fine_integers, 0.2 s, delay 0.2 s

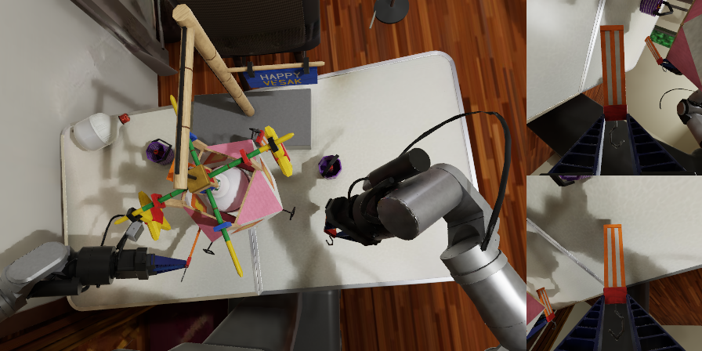R 244 -220 173, -15 41 -90, -54 -80 -28, 29. L 157 146 157, 4 -90 -44, 41 -39 83, 29. Camera 284 -201 903, 11 19 -98, 0 -98 -19
24405,-21979,17293,-26490,7337,3655,2897,15655,14574,15745,19804,4426,-2289,2899

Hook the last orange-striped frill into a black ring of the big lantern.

25085,-20247,18678,-25412,9000,5413,0,16133,11591,17313,18615,7350,-4181,0
